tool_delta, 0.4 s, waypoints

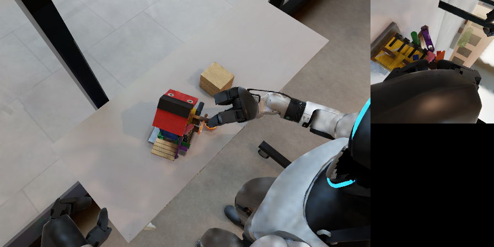R 66 560 256, -88 37 -29, -20 -85 -49, 12, tips -19 79 126, -19 97 122, -51 43 53. L -178 498 43, 26 69 67, -88 -11 46, 25, tips 20 64 126, 15 90 124, 47 33 51. Camera 719, 0 91 41, 100 0 0

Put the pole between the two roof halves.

R490500510500500500488t500500500i500500500 L500500500500500500505t500501500i500499500
